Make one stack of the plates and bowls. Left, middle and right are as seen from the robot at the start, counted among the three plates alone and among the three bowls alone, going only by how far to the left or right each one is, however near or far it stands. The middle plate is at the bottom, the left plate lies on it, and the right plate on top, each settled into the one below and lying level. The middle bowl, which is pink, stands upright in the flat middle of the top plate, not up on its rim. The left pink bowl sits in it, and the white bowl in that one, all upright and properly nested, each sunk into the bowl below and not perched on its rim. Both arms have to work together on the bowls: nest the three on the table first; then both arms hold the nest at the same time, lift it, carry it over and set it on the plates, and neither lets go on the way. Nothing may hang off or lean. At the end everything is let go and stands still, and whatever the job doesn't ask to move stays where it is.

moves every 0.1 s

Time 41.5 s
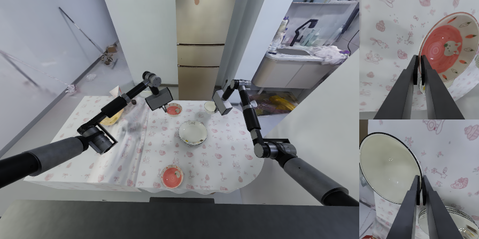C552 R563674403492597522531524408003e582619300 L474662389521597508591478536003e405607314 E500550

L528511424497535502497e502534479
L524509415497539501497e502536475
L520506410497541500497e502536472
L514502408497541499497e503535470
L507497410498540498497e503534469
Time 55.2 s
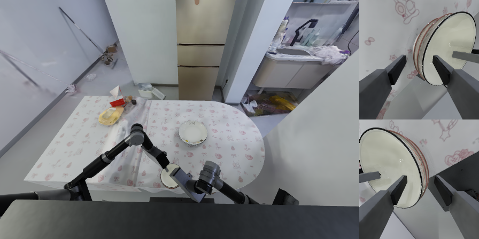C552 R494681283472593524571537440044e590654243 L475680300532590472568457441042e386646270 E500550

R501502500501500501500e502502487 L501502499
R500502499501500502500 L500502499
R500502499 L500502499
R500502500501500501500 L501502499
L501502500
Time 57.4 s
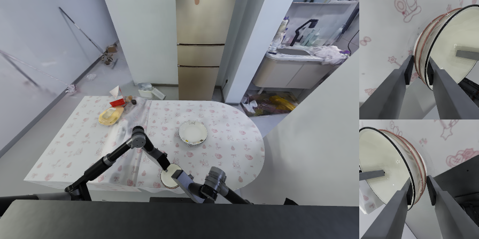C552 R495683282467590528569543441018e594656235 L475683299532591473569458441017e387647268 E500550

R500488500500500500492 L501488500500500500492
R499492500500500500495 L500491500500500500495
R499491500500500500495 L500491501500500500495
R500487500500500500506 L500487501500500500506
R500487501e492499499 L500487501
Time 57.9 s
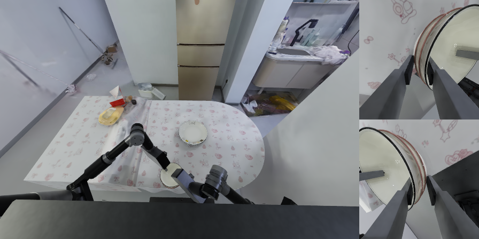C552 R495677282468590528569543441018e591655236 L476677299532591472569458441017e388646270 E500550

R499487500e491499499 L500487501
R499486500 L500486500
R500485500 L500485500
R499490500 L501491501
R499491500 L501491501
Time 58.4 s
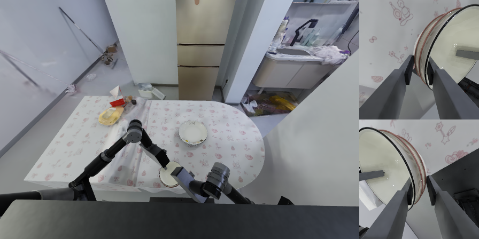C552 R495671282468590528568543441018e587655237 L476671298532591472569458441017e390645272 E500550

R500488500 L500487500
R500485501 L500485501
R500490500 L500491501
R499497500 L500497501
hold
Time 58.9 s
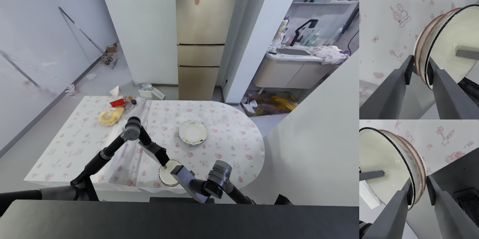C552 R495667282468590528569543441018e585655239 L476667299532591472569458441017e391645274 E500550

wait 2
B505502500
B510504500
B514506500
B517507500
B518508500
B518508500
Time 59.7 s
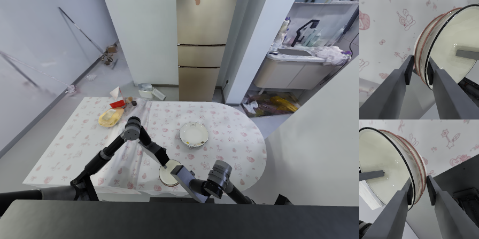C551 R496665287468590528568543441018e585653242 L476665303532591472568458441017e392643279 E500550

B518508500
B518508500
B517508500
B517508500
B517508500
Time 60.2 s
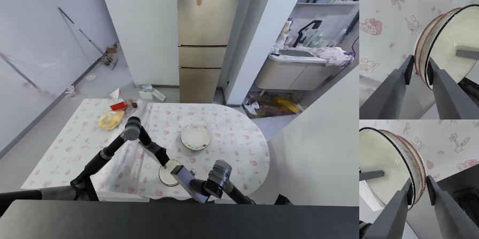C552 R499666285468590528569543441018e589654242 L479666301532591473569458441017e395644276 E500550

B517508500
B518508500
B518507500
B518507500
B518507500
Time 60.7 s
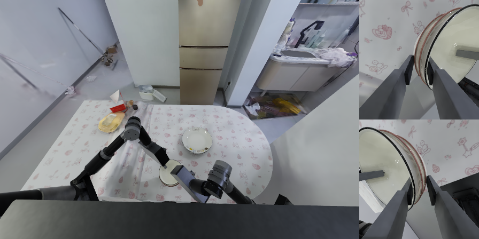C551 R499665287467590528569543442018e589652245 L479665303532591473570458442017e395642277 E500550

B517508500
B517508500
B517508500
B518508500
B518508500
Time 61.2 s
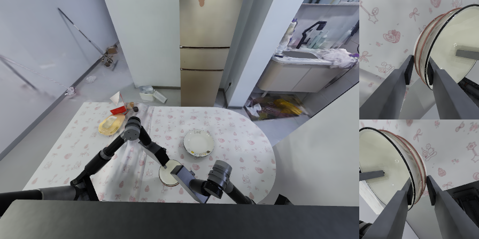C551 R495666289468590528569543441018e585654245 L475666305532591472569458441017e391644280 E500550

B518508500
B518508500
B517508500
B517508500
B513506500
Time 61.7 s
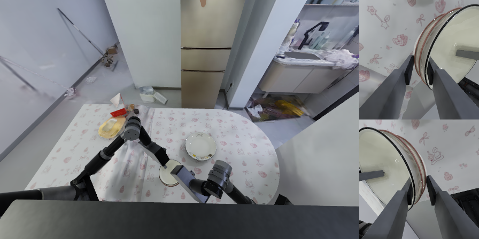C551 R495667286468590528568543441018e585654242 L476666302532591472569458441017e392644277 E500550

B509504500
B505502500
hold
hold
hold
R504500505 L504500504
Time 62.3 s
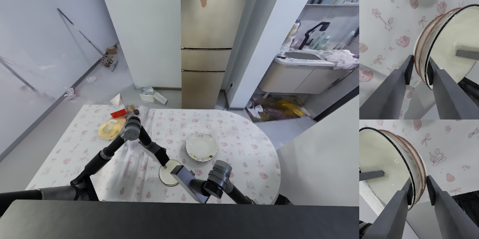C551 R495666286468590528568543440018e584654241 L476666303531591472568458440017e391644279 E500550

R508499509 L509499509
R510500510 L510499510
R509500510 L508500509
R509500510 L508500509
R510500510 L509500510
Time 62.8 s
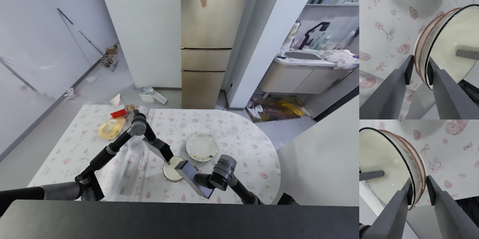C551 R500666291468590528568543440018e588654243 L480666308531591472568458440017e395642283 E500550

R510499510 L510499510
R509499510 L508499509
R509500510 L508500509
R510500510 L509500510
R510500510 L510499510
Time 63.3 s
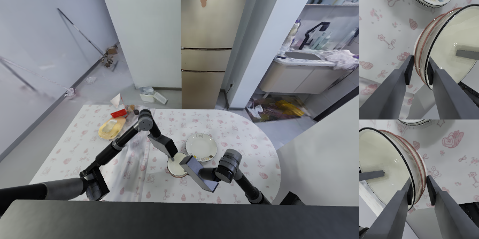C551 R505666296468590528568543440018e592653245 L486666312531591472568458440017e399640286 E500550

R508500509 L509499509
R509500509 L508500509
R510500510 L509500510
R510500511 L509499510
R509500510 L508499509
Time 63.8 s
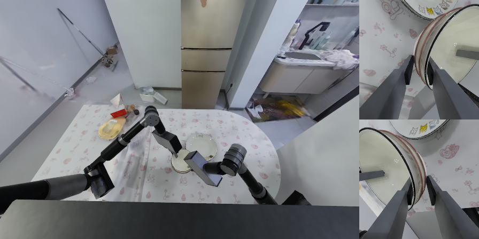C551 R510666301468590528568543440018e596653247 L490666317531591472568458440017e404637290 E500550

R509500510 L508500509
R509499510 L509500510
R510499510 L509499510e502490512
R509500509 L508499509e500490512
R509500510 L508500509
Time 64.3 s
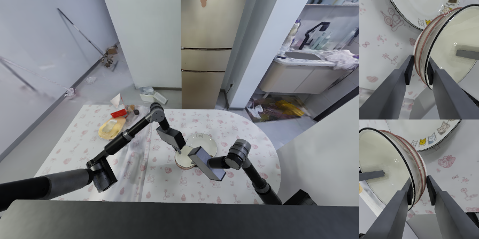C551 R514666306468590528568543440018e599653249 L495666322531591472568458440017e406633295 E500550

R510500510 L509500509
R510500511 L509499510
R509500510 L509499509
R509500509 L508500509e502490511
R510500510 L509499510e501489512
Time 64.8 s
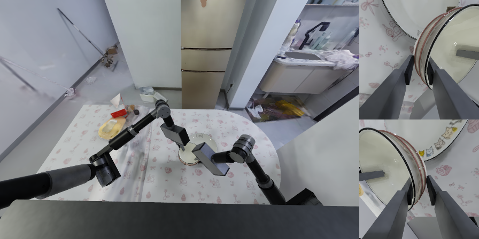C551 R519666311468590528568543440018e603652251 L500666327531591472568458440017e410629299 E500550

R510499511 L509499511
R509499510 L508500509
R509500509 L508500509
R509500510 L509499510
R510500511 L509499510e503488511
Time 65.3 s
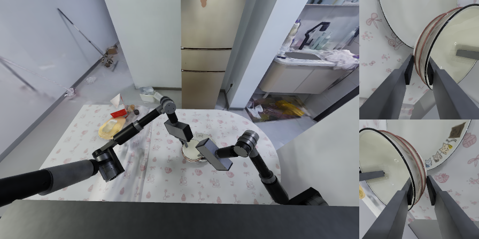C551 R524666316468590528568543440018e606651252 L505666332531591472568458440017e414625303 E500550

R509500509 L508499509e501488511
R509500509 L508500509
R510500510 L509500510
R510500511 L509499510
R509499510 L508499509
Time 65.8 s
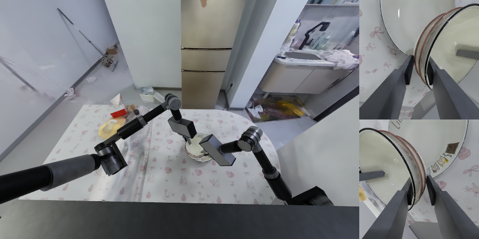C551 R529666321468590528568543440018e610650254 L510666337531591472568458440017e418620307 E500550

R509499509 L509499509e504488509
R510500510 L510499510e504486510
R510500511 L508499511
R509500509 L508499509
R509500509 L508500509
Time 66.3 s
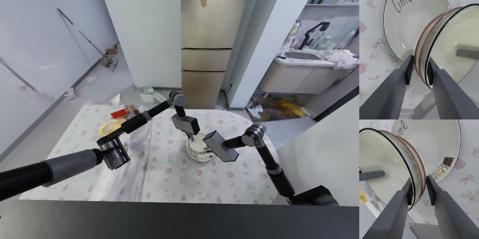C551 R534666326468590529568543440018e613649255 L515666342531591472568458440017e422614311 E500550

R510501510 L509501509
R510502510 L510501509
R508501509 L508501508e505486508
R507505507 L506505507e502489507
R506510506 L504509507
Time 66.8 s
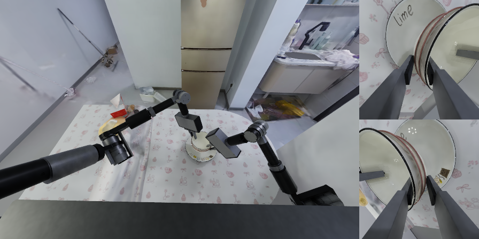C551 R539668330468590529568543440018e616648256 L519668346531591472568458440017e426608313 E500550

R506511506e501501494 L505510505
R504506504 L503506503
R501507501 L501507501
R500512500 L500512500
R500513499 L500513499
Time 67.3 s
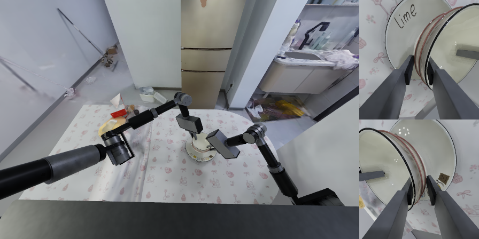C551 R540674331468590529568543440018e616649253 L520674348531591472568458440017e428608312 E500550

R501509500 L500510499
R501506500 L500507500
R500505500 L500505500
R500505500 L500505499
R500503500 L500503499
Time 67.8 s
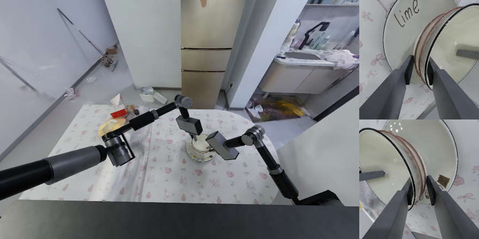C551 R540677331468590529568543440018e617649251 L520677348531591472568458440017e429609312 E500550

hold
R500500500500500500527 L500501500500500500527
R500500500500500500527 L500501500500500500527
R500500501500500500506 L500500500500500500506
R500499501
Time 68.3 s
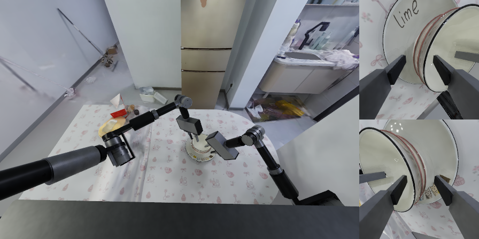C551 R540677331468590529568543441044e617649251 L521677348531591472568458440043e429609312 E500550

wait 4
R502495498 L497494502
R504489496 L496489503
R505487497 L496487504
R505487497 L495487504
R505487497 L495487504
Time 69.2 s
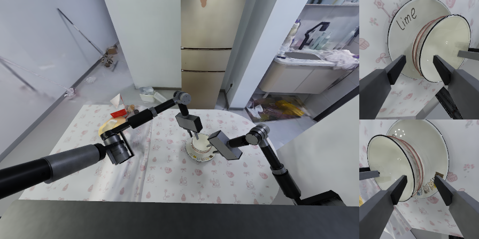C551 R542672329468590528568543440044e618649252 L520671349532591472568458440043e427607313 E500550

R502493499 L497493503
R502493499 L498493503
R504488497 L496489503
R505486497 L495487504e493492507
R503491498 L497491504e494492506
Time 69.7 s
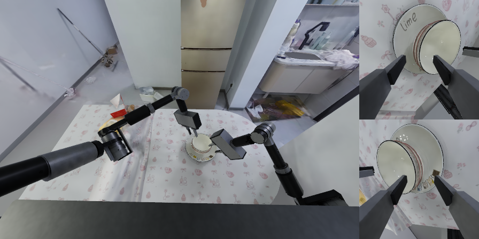C551 R544667328468590528568543441044e619648253 L518666350532590472568457440043e425605315 E500550

R503491498 L496491504
R504488497 L496488503
R505487497 L495487504
R503492499 L497492503
R500498501 L499498502
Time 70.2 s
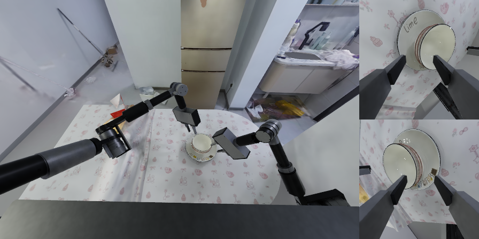C551 R545662326468590529568543441044e619647255 L516661352532591472568458440043e424603317 E500550

hold
hold
hold
hold
hold
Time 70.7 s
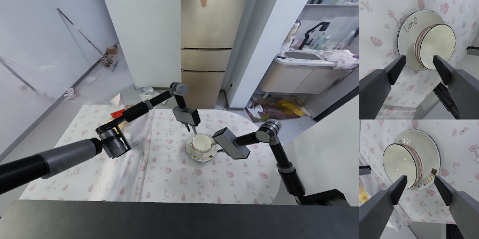C551 R545662326468590529568543441044e619647255 L516661352532591472568458440043e424603317 E500550

hold
hold
hold
hold
hold
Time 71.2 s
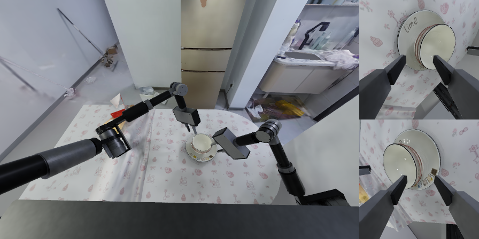C551 R545662326468590529568543441044e619647255 L516661352532591472568458440043e424603317 E500550

hold
hold
hold
hold
hold
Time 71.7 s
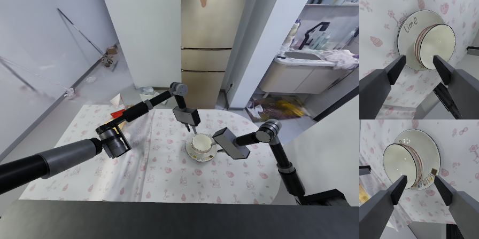C551 R545662326468590529568543441044e619647255 L516661352532591472568458440043e424603317 E500550

done
